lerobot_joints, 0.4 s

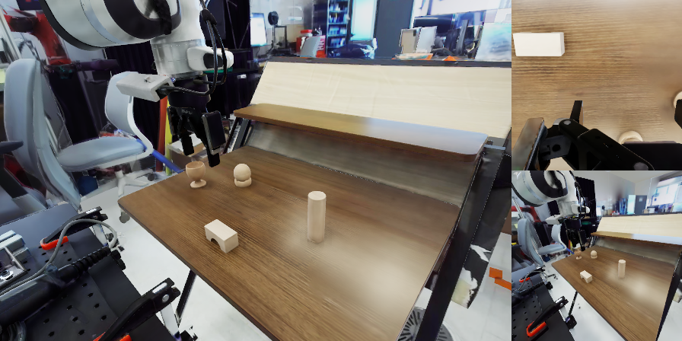R joints -6 23 13 -128 -12 152 15, 545 71 121, 2 0 -100, 0 100 0, 88. Camera 286 -385 334, 60 67 -43, 72 -69 -7
{"j1.pos": -6.4, "j2.pos": 23.2, "j3.pos": 12.8, "j4.pos": -128.3, "j5.pos": -12.1, "j6.pos": 152.1, "j7.pos": 15.3, "grip.pos": 100}

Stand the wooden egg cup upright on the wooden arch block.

{"j1.pos": -0.3, "j2.pos": 29.5, "j3.pos": 12.8, "j4.pos": -119.4, "j5.pos": -12.3, "j6.pos": 148.1, "j7.pos": 21.2, "grip.pos": 100}
